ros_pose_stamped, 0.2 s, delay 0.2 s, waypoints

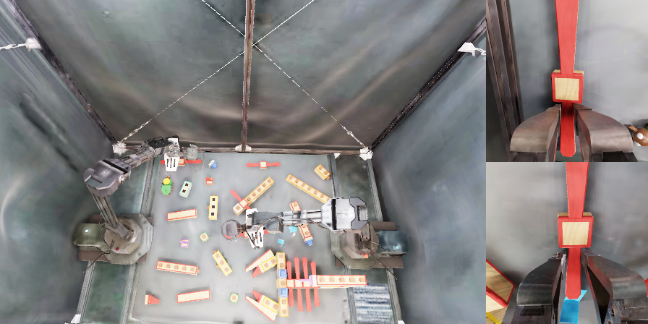R 33 -51 15, -1 0 -100, 99 15 -1, 13. L 356 319 15, 12 1 -99, -99 -4 -12, 11. Camera -220 17 1235, 43 -1 -90, 2 -100 2
right_pose: {position: {x: 0.0333, y: -0.0508, z: 0.0154}, orientation: {x: -0.653, y: -0.757, z: 0.001, w: 0.003}}
right_gripper: {position: 0.0130}
left_pose: {position: {x: 0.3561, y: 0.3191, z: 0.0151}, orientation: {x: -0.719, y: 0.692, z: -0.041, w: 0.046}}
left_gripper: {position: 0.0106}

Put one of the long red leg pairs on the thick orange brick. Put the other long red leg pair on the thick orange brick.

right_pose: {position: {x: 0.0439, y: -0.0478, z: 0.0638}, orientation: {x: -0.684, y: -0.729, z: 0.000, w: 0.006}}
right_gripper: {position: 0.0000}
left_pose: {position: {x: 0.3437, y: 0.3162, z: 0.0776}, orientation: {x: -0.722, y: 0.688, z: -0.051, w: 0.047}}
left_gripper: {position: 0.0000}
